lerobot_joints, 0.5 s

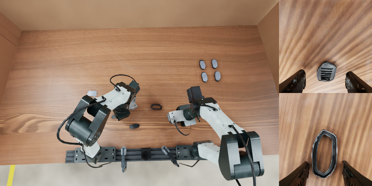R joints 7 79 33 -46 -18 -97, 167 -178 18, -7 33 -94, 98 21 0, 45. L joints -34 108 58 -59 -9 26, 203 150 17, -18 33 -93, -87 -49 0, 45. Camera 19 0 903, 32 3 -95, -2 -100 -4
{"right_j1.pos": 7.1, "right_j2.pos": 79.5, "right_j3.pos": 32.7, "right_j4.pos": -45.7, "right_j5.pos": -18.0, "right_j6.pos": -96.5, "right_grip.pos": 48, "left_j1.pos": -34.0, "left_j2.pos": 107.7, "left_j3.pos": 57.6, "left_j4.pos": -58.9, "left_j5.pos": -8.6, "left_j6.pos": 26.4, "left_grip.pos": 48}

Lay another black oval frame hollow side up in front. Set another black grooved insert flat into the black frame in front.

{"right_j1.pos": 7.1, "right_j2.pos": 80.5, "right_j3.pos": 32.7, "right_j4.pos": -45.6, "right_j5.pos": -18.0, "right_j6.pos": -96.8, "right_grip.pos": 47, "left_j1.pos": -33.9, "left_j2.pos": 108.5, "left_j3.pos": 57.6, "left_j4.pos": -58.9, "left_j5.pos": -8.6, "left_j6.pos": 26.5, "left_grip.pos": 49}
